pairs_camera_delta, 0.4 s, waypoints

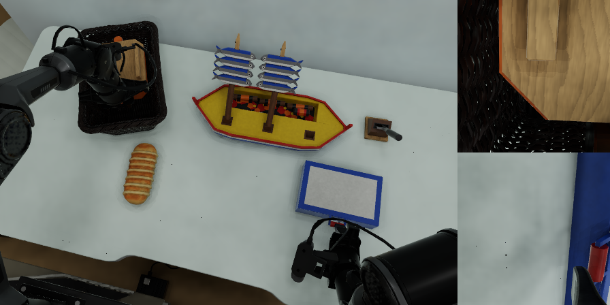R 228 174 749, 16 -37 92, 16 -91 -39, 27. L -246 -117 832, -1 19 98, 98 -19 5, 19. Camera 823, 0 -37 -93

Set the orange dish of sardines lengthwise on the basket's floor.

R: position x=+0 y=+0 z=+0 grip=+1 | L: position x=-3 y=+21 z=+46 rotation rx=+0.0 ry=-0.6 rz=+0.1 grip=-19
